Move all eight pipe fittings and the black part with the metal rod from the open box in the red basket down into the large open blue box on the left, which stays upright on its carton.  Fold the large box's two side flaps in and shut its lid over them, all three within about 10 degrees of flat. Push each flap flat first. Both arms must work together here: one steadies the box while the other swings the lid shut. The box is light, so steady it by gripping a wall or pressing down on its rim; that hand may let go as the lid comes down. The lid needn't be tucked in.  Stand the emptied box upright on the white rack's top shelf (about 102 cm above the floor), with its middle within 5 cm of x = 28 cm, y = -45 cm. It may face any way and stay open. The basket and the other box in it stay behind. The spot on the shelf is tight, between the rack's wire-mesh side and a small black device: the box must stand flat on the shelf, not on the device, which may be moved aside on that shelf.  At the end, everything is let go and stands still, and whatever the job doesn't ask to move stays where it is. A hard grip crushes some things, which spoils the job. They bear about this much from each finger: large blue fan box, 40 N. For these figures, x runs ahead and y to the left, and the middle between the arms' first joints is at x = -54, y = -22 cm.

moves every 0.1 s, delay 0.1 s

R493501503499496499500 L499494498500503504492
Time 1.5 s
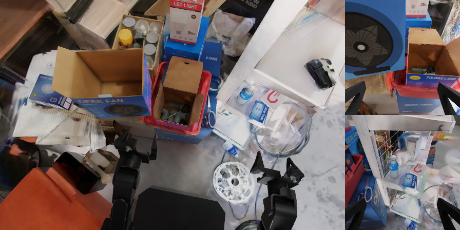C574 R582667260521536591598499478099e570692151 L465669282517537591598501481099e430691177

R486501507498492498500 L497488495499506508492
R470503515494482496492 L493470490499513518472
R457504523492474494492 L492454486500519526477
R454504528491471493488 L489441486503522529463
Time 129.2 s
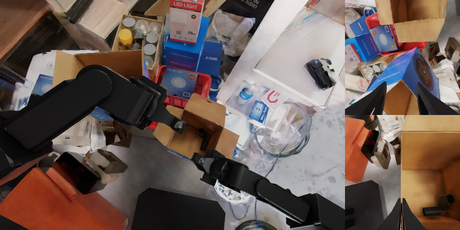C574 R510670256438572530542499591002e611638208 L482618290508596528441527424041e415564242

L542513491491525504500
L530508496494515501500
L518505498496511500500
L513505500497509499500
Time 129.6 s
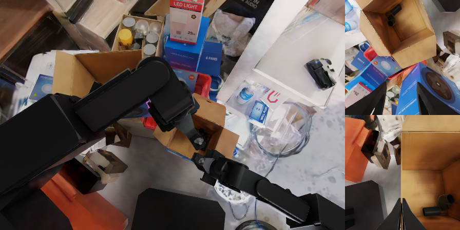C574 R510670256438572530542499591002e611638208 L496625286508599513417514446041e432568251

L513496491497510498500
L512496494501511499500
L511501492498511498500e503497499
L513501491497511497500e503500501
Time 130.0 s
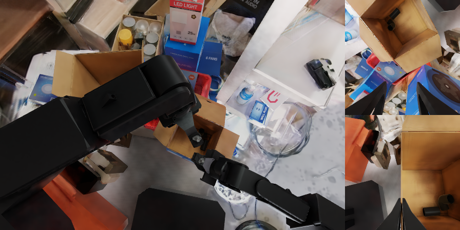C574 R510670256438572530542499591002e611638208 L499628287510599508412513455041e435566250

L512503491498512498500
L512504491498513497500
L513510489497515497500
L508513492498516499500e512481493
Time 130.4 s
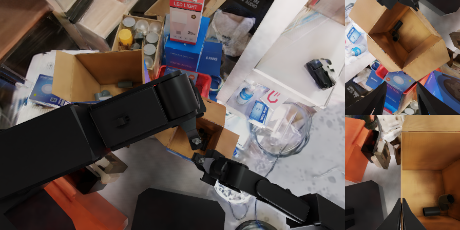C574 R510670256438572530542499591002e611638208 L503630285517599502406517470041e436565250

L510515492497520498506e513483494
L509516494497524498506
L512525491494527497506
L512530492494529496500
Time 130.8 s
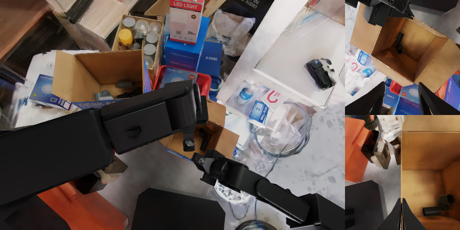C574 R510670256438572530542499591002e611638208 L508636283521597490402521500047e440563250

L512534491492529496500
L510533494492527496500
L510538500495516496500
L510547502497507496500e506542514
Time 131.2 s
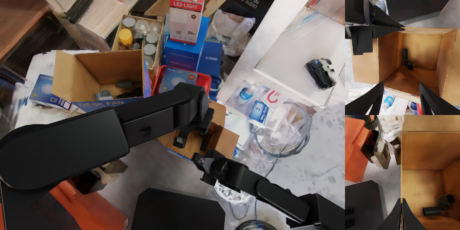C574 R510670256438572530542499591002e611638208 L513648279520594472412530538048e444571254

L506549501498502497500e502543513
L508542499498498496500
L506523502500498497500
L505512503
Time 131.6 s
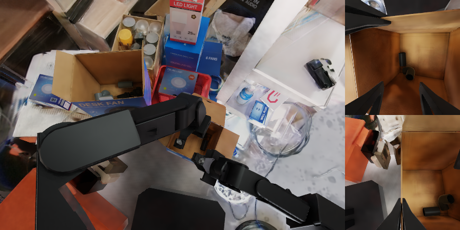C574 R510670256438572530542499591002e611638208 L514667279520593469414532540048e446584258

L505505502
L505501501
L505498501
L504498501
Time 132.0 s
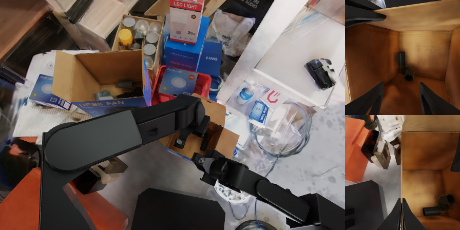C574 R510670256438572530542499591002e611638208 L515670279521593469414533540048e447586258

L504498501
L504498501
L503499500
hold
hold
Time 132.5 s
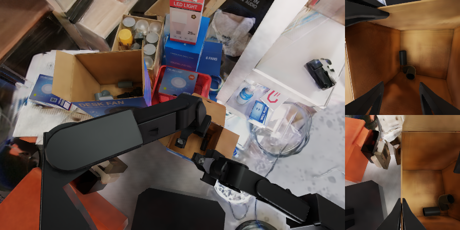C574 R510670256438572530542499591002e611638208 L516669280522593470415533540048e447587258

hold
L502507501502499499500
L504513501504498499500
L504524499504498499500
L505530500505499499500
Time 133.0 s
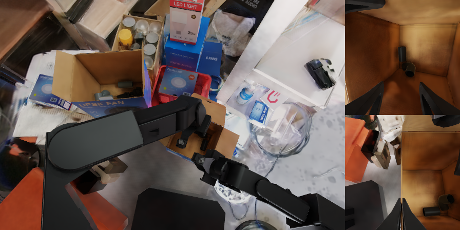C574 R510670256438572530542499591002e611638208 L517672282525594475414533539048e447589259

L505534498505499499500
L505534499505498500500
L504532501507498500500
L505531505509497500500e503525501
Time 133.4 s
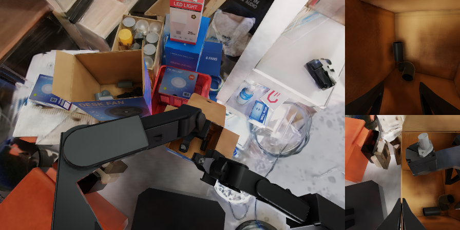C574 R510670256438572530542499591002e611638208 L520686283528595487414531540049e449598260

L502524502506498501500e501520501
L504516498503499499500
L503504502
hold
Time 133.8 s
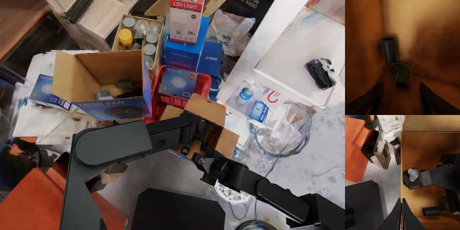C574 R510670256438572530542499591002e611638208 L521694284528596495413527541049e450604260

hold
hold
L501502501501499500500
L502504503503499500500
L501504501
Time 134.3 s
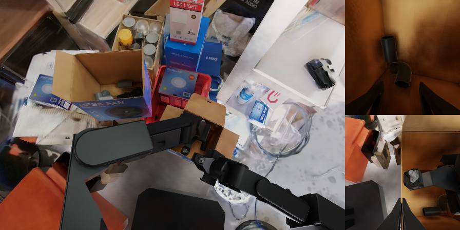C574 R510670256438572530542499591002e611638208 L521694285528596497413527541049e450604260

L501505500502500500500
L501506502504499500500
L501507500503499501500
L502507499503500501500
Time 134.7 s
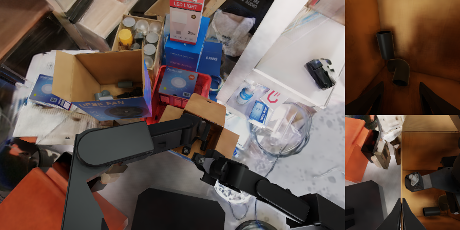C574 R510670256438572530542499591002e611638208 L522696286528596502412525540049e451605260

L503507500505499500500
L501507499504499500500
L501509498503500501500
L502508499504500501500
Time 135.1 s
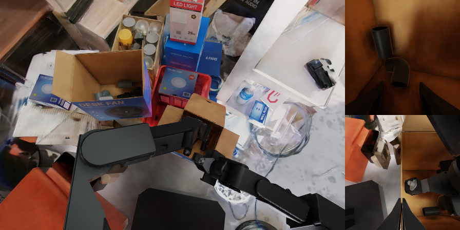C574 R510670256438572530543499590002e611638208 L522698288528596509411522540049e452607260

L502507498504500500500
L501508497504500500500
L501509498504499501500
L501508497503500501500
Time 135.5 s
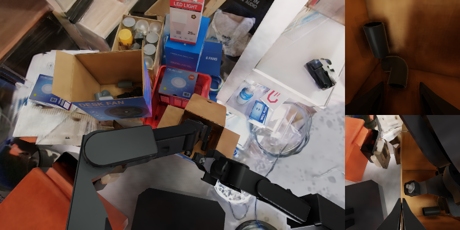C574 R511670256438573530543499590002e611637207 L523700289528595516411519540049e453609260

L503507497503501500500
L501507498504500500500
L500506498502500501460
L500505496500500501460
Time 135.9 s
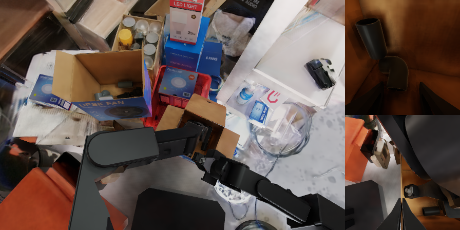C574 R511670256438572530543499590002e611637207 L524702289528594522410517541042e454610260

L500502498500500501466
L499501497499501500475
L499501497499501500475
L498501498500500501475
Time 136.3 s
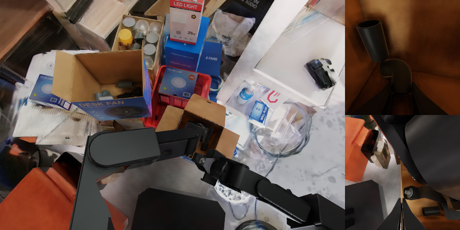C574 R511670256438572530543499590002e611637207 L525702289528594522410517541026e454611259

L497502500
hold
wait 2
L497496497496501500490
L496492495492502500490
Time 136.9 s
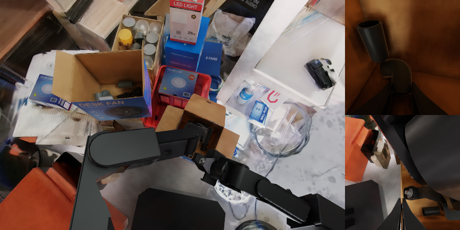C574 R511670256438572530542499591002e611637208 L525702288527594520410517541026e454610260

L491479494485504500490
L487466495479505499490
R504503504 L485455505484502499490
R506503505 L485454507487500500490
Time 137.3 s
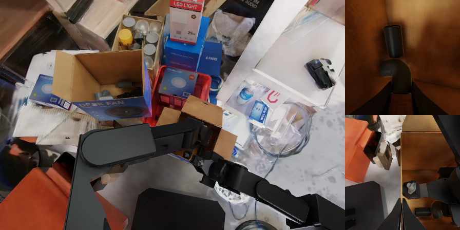C574 R509669255436571529541499591002e611638208 L522696280527596492414528542026e451605260

R504503504 L489453504490501500490
R503502503 L492451505494501499490
R502501501 L493449505496501499490
L493450503497502499490
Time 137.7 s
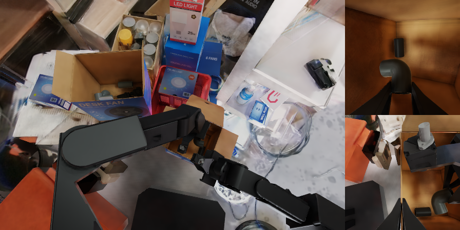C574 R510670255437572529542499591002e611638208 L517681279525594475414533539026e447595259

L495450502499502499490
L496450502500502500490
L496450502
L497450502501501500490
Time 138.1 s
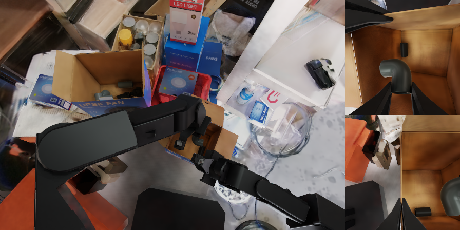C574 R510670255437572529542499591002e611638208 L515664278522593471415533541026e444584258

L494452503502495502490
L493455506505488502490
L490457506506480503490
L487458506507472504490
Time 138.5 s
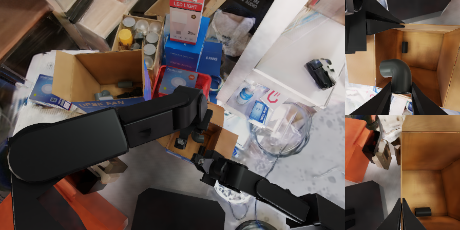C574 R510670256437572529542499591002e610637208 L512649279520595475408527529026e442574255

R493489504496500493499 L488457507508470504490
R485478507493500487499 L489455506508471503490
R473470512496498488499 L490459506507475502490
R473478509496497490499 L491463506506478501490
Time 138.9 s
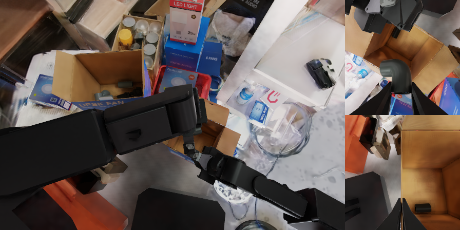C574 R507664258449583524543500590002e606634214 L505635282518598495403517484026e437568252

R492498501499498499499 L492470506505481501490
R506506498505500509499 L495476508504484499490
R519518492505501511499 L494487506501485499490e498484493
R518523487504500512499 L486484517506485502490
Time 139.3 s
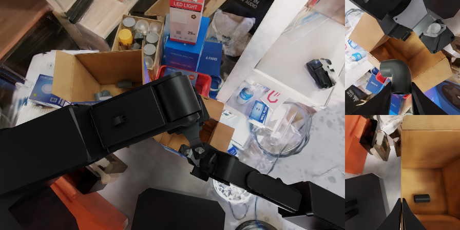C574 R506665259446580526542499591002e604632217 L504628280516599501407515465026e435567251

R507510491502500508499 L486479515505485502490
R501500494 L485482513505485503490e509455476
R496492498 L482483514506484503490e510455474
R495493498 L480481511506484504490
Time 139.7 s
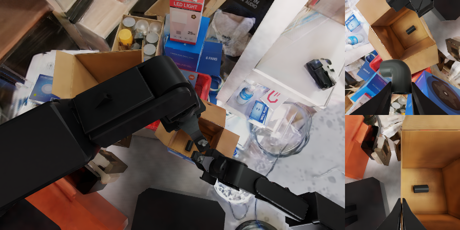C574 R511671256441575528543501590002e610637209 L500623283514599507416516448026e437555245

R495492498 L477480512508480500490
R495493498 L471479514509476497490
R496494499 L458478514510472497490e469482476
R497496500 L450480516510468495490e456492480
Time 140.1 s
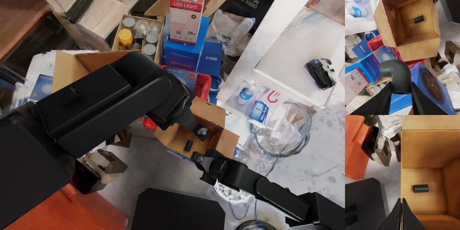C574 R511670256440575528543501590002e610637209 L491615289512596524442526423026e434542234

R498497500 L448484515508468493490
R498497500 L450482512509469493490
R498498500 L453482513510469494490e454507483
R498499500 L454486511509469492490e451517488
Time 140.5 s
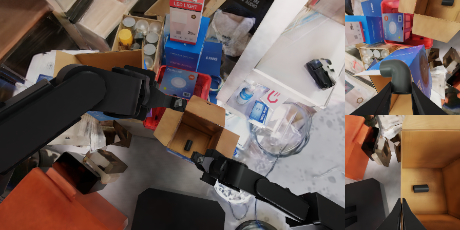C574 R510670256440575528543500590002e610637209 L470608297502591542487542410026e419541227

L458491516507474491490
L460498517505479493490
L454504529502488496490e472530507
L445511537498496499490e473539514
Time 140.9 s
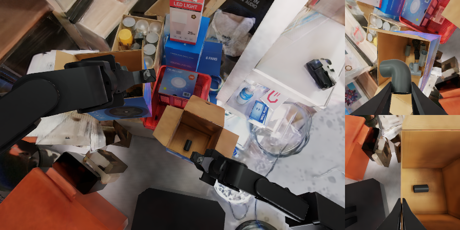C574 R510669256439574528543500591002e610637209 L455607304496587550512550414026e406548226

L442517548498494494490
L444513550500495497490
L460528537497496498490e499534522
L474546528493495498490e503542528
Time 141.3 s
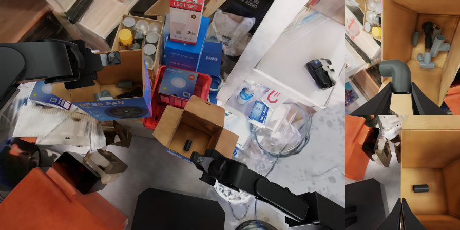C574 R510669256439574528543500591002e610637209 L436615319497589546516546413026e402560232

L492564515489498496490
L491564512490497499490
L498558509490499499490
L498559506489499500490e520537524
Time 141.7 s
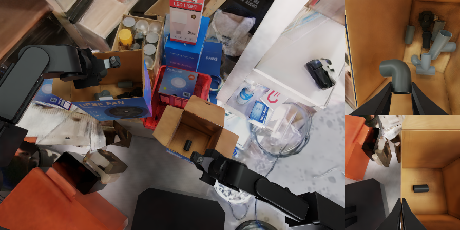C574 R510669256439574528543500591002e610637209 L432640324499595532518532407026e406574242

L492555506489497501490e522538523
L493550507489496498490
L493535512495496499490
L494526515500496500490
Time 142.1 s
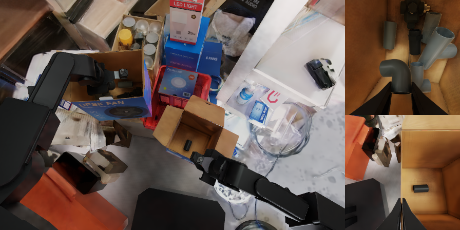C574 R510669256439574528543500591002e610637209 L431663325499599516518516403026e416588251

L493515509
L493509507
L497502504
L499501502
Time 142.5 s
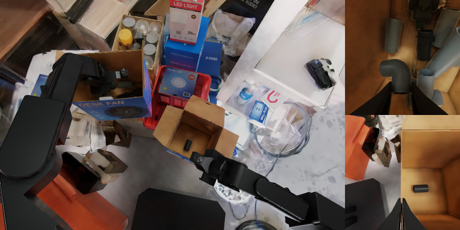C574 R510669256439574528543500591002e610637209 L429669328499599516520516403026e422593254

hold
hold
R494491503498500493499 L500503501
R488481506495500487499 L501506501
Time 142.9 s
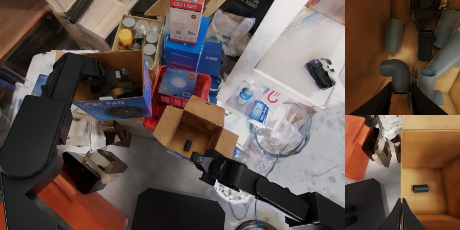C574 R511670256444579526544501590002e608635212 L430669328499599516520516403026e423593255

R479477508497497490499 L502511501
R482487507497498491499 L503514501
R501506503498501497499 L503514501500501501490
R510512499502501505499 L502513501
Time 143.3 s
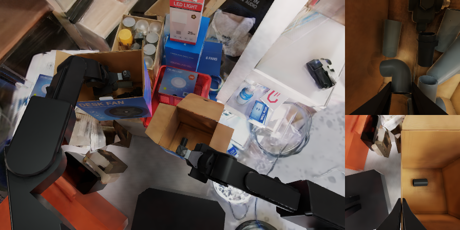C574 R503661258450584523541500591002e602631219 L430674328499599516520516403026e424595255

R519521495503502508499 L501509501
R522528491503502508499 L500507500
R513518492501501505499 L501507499
R506507495 L501507499
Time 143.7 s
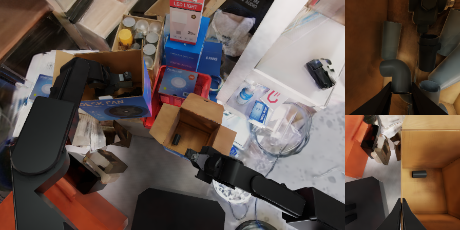C574 R508668257442577527542500591002e607635213 L431675329499599517520517403026e425596256

R502500499 L501507499
R502500499 L501506499
R502500498 L501506498
L501506498
